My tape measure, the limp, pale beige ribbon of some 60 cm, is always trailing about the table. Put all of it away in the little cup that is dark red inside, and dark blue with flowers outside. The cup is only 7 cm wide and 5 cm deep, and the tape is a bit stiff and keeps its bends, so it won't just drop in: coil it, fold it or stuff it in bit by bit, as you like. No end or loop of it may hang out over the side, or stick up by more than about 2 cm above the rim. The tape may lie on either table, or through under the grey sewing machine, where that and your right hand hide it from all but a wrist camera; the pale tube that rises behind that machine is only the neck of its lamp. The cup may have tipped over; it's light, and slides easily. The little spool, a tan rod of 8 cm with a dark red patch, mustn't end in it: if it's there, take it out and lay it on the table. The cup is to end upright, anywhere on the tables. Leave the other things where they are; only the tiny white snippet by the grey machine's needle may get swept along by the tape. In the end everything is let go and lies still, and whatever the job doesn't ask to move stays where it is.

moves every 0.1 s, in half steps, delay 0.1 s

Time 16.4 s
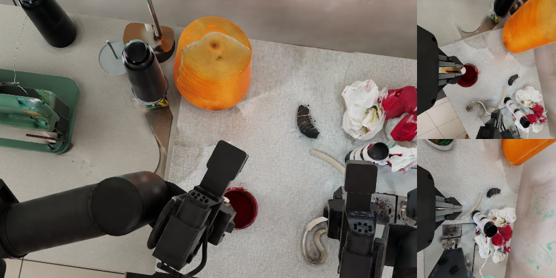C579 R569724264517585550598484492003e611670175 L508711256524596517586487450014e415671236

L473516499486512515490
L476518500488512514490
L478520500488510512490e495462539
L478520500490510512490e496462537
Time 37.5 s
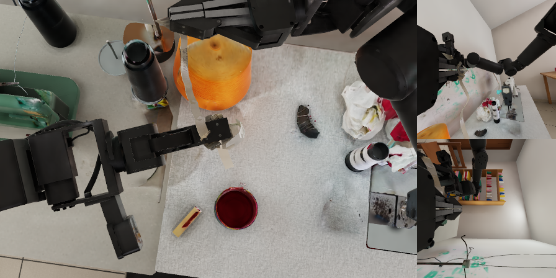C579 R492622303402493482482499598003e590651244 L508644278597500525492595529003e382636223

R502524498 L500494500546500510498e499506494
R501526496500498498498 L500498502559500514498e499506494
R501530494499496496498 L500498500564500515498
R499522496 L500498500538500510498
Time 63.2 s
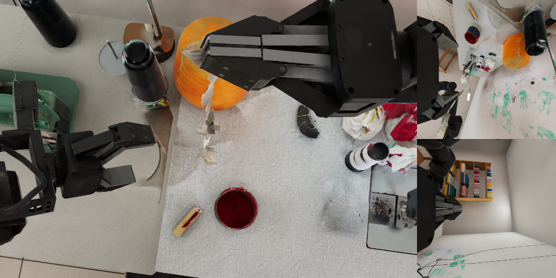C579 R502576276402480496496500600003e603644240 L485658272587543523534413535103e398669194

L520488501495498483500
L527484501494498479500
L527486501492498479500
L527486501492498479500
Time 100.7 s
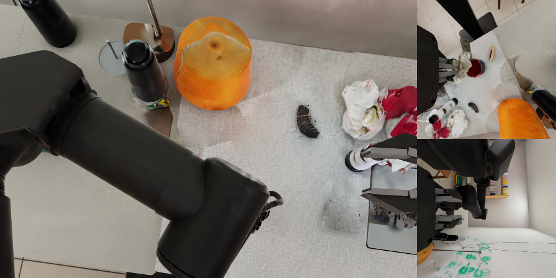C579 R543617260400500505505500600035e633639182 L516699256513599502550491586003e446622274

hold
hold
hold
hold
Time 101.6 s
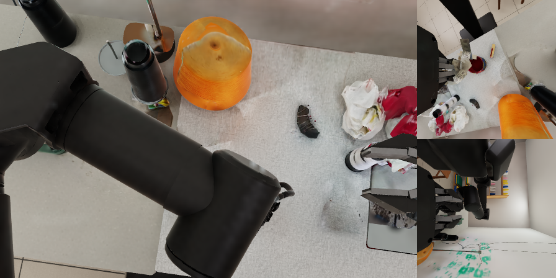C579 R543617260400500505505500600035e633639182 L519695258513599502550492586003e449616274

L505496519
L506496513
L508498509
L510498508e514468498
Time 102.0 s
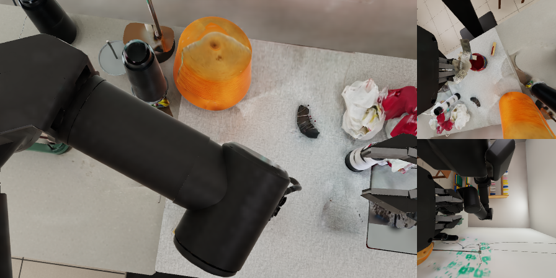C579 R543617260400500505505500600035e633639182 L521694261513599503550491586003e451609274

L507498507e513464496
L506496513
L506500509
L507500507
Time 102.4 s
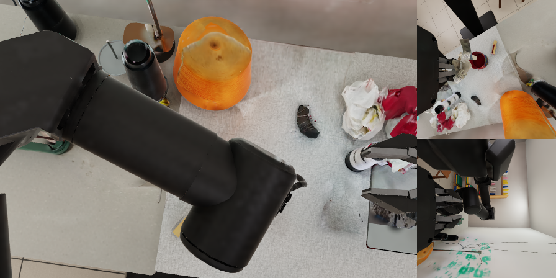C579 R543617260400500505505500600035e633639182 L523694262513599503550491586003e453605274

L508498509
L508498509e510484498
L508498509e510484498
L508498509
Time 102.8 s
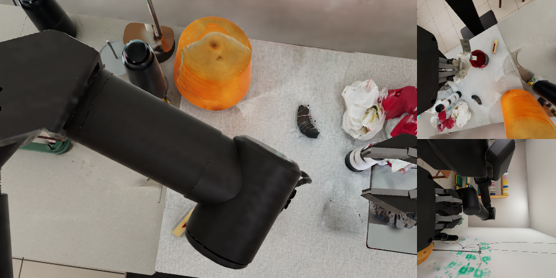C579 R543617260400500505505500600035e633639182 L524694263513599502550491586003e454604274

L507498507
L505498505
L501498504
hold
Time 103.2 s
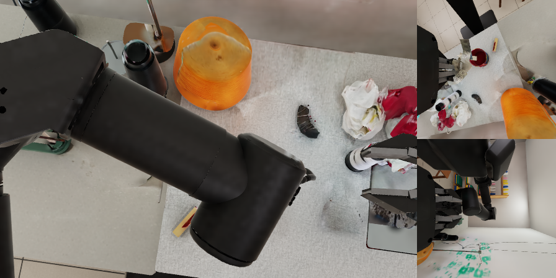C579 R543617260400500505505500600035e633639182 L525694264513599503550491586003e455603273

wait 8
L498506500
L496514501
L492522499
L489526498
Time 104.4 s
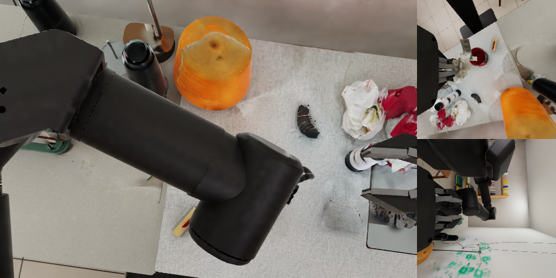C579 R543617260400500505505500600035e633639182 L525696264513599503550490586004e454604274

L487528498
L487528498
L489530498
L491530497
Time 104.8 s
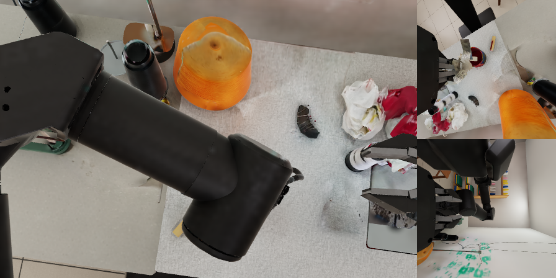C579 R543617260400500505505500600035e633639182 L523700265513599503550490586004e453607274

L493530497
L494530499
L496532499
L498532498e500536502
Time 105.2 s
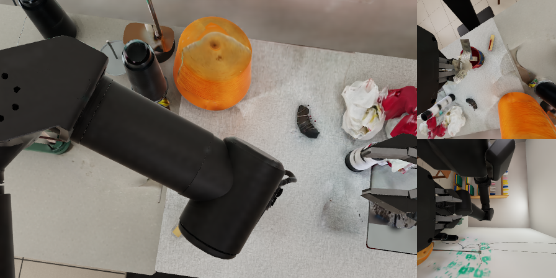C579 R543617260400500505505500600035e633639182 L522706265513599503550490586004e453610274

L498532498e500538502
L497530494
L497530496
L500530498
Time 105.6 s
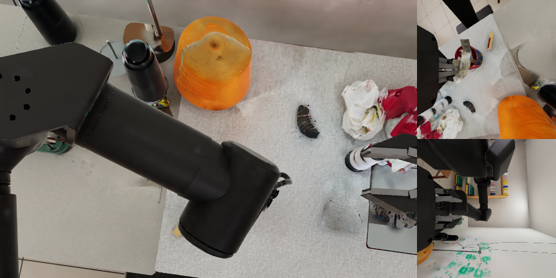C579 R543617260400500505505500600035e633639182 L521712264513599503550490586004e452616274

L497530496
L497530492
L494526487e496534499
L493522483e495534497
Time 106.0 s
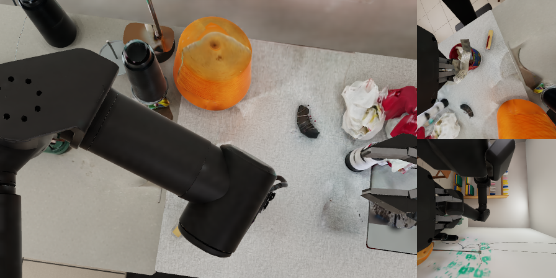C579 R543617260400500505505500600035e633639182 L520718264513599504550490586004e452620274

L492518479
L493518481
L494512487
L491514481
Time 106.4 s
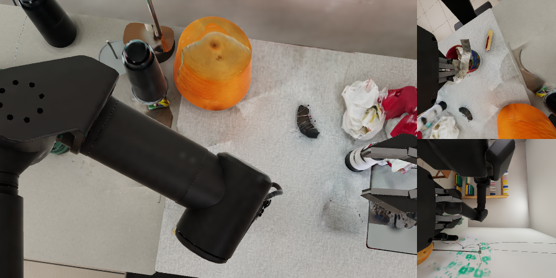C579 R543617260400500505505500600035e633639182 L520720262514599504550489586004e451623274

L488520478
L488520476
L485526474494500503498
L485530472495500505498
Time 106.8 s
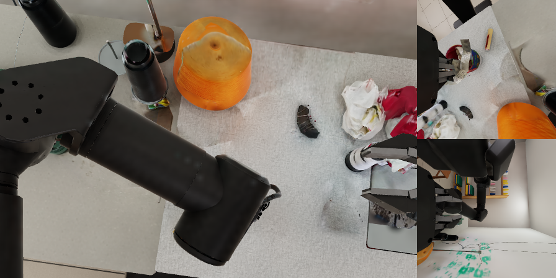C579 R543617260400500505505500600035e633639182 L520720262515599506550487586004e451624274

L500500500500500500498
L500500500
L498500498
hold
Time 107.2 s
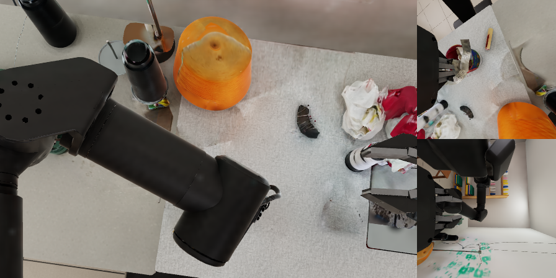C579 R543617260400500505505500600035e633639182 L520720262516599507550486585004e451624274

hold
L497500496
L495498493498500502498
L494496491496500503498
L495494493497500505498
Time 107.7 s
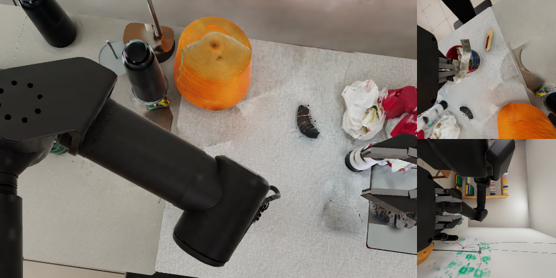C579 R543617260400500505505500600035e633639182 L519720261515599506550488586004e451624274

L497496494
L501498494
L499502492
L498502488
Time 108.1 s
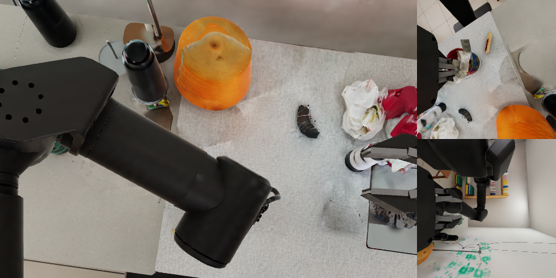C579 R543617260400500505505500600035e633639182 L518719260513599505550489586004e451624274

L498504490
L499506492
L499508492
L496508490
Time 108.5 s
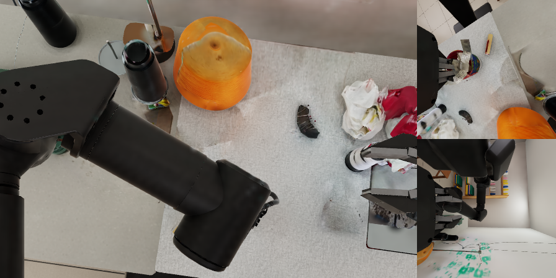C579 R543617260400500505505500600035e633639182 L518720259513599505550489586004e451625274

L497508492
L497510492
L499510494
L499510494
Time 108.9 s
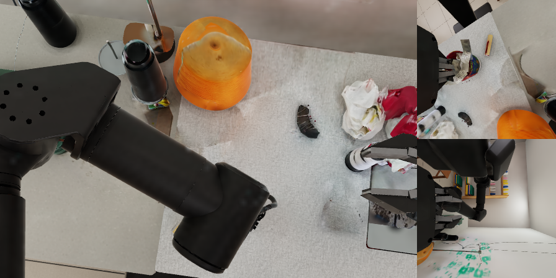C579 R543617260400500505505500600035e633639182 L517722258513599505550489586004e451627274

L499510496
L499512496
L501512496
L501512496
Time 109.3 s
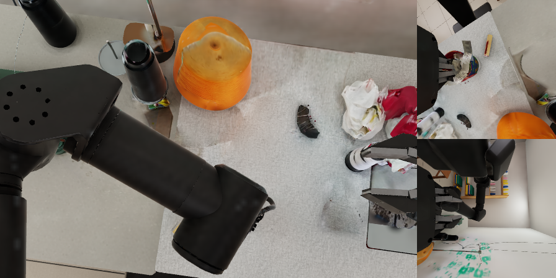C579 R543617260400500505505500600035e633639182 L517724257513599505550489586004e451628273

L501510496
L502510498
L504512497
L502512498
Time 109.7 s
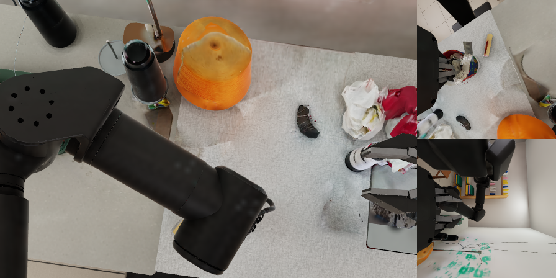C579 R543617260400500505505500600035e633639182 L517726257513599505550489586004e452629273

L499512496
L499512496
L499514496
L499514496
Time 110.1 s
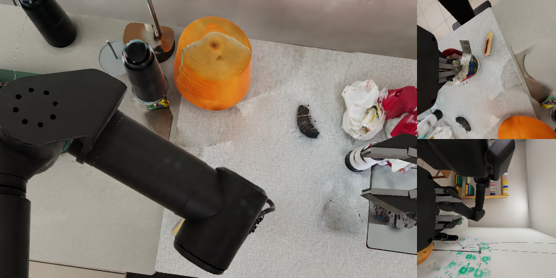C579 R543617260400500505505500600035e633639182 L518727257514599505550489586004e452630273

L497516496
L500500500
L500500500500500500498
hold
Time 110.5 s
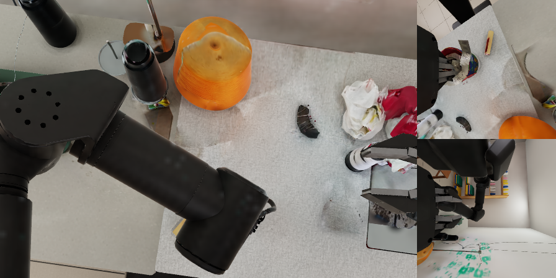C579 R543617260400500505505500600035e633639182 L518727257514599505550488586004e452630273

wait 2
L497504496
L495506493498498500498
L494506491
L494510491
L494512489
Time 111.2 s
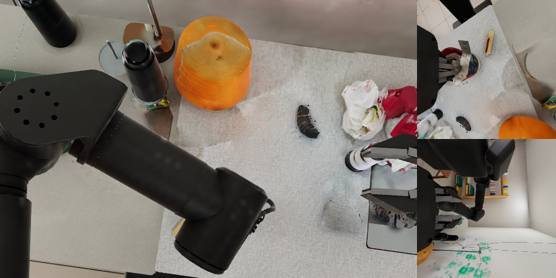C579 R543617260400500505505500600035e633639182 L518727257515599505550488586004e452631273

L492514489
L500500500500500500498
hold
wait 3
L498498498498500502514
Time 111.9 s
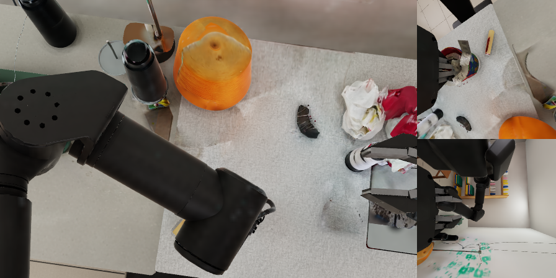C579 R543617260400500505505500600035e633639182 L519727257515599506550488586004e452631273

L497496496494500503508
L497496496496500503505
L500496502
L498486498
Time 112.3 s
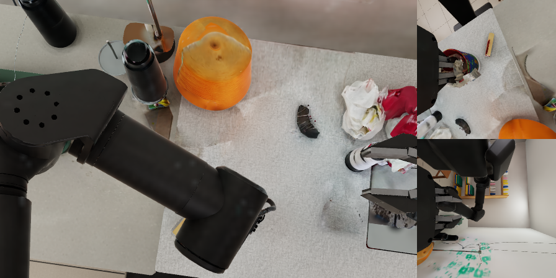C579 R543617260400500505505500600035e633639182 L518727256513599503550490586011e452630273

L495476497
L498462498
L498456500
L498450502
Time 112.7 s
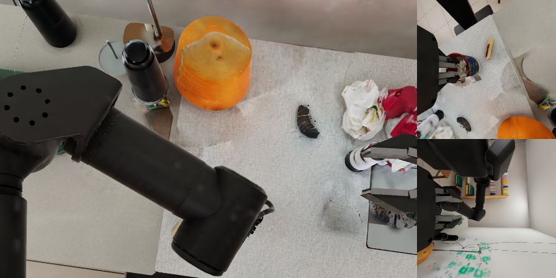C579 R543617260400500505505500600035e633639182 L516722255513599503550491586011e451628273

L496448503
L498446502
L498446502e497450505
L500466502e501460504
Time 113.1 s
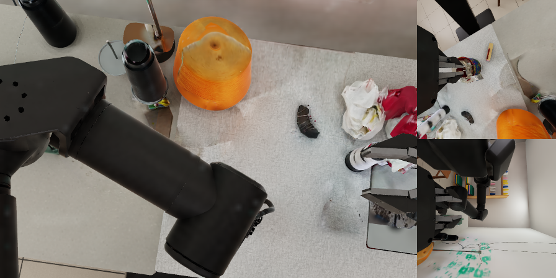C579 R543617260400500505505500600035e633639182 L515713255513599503550491586011e449623274

L501486508
hold
hold
hold
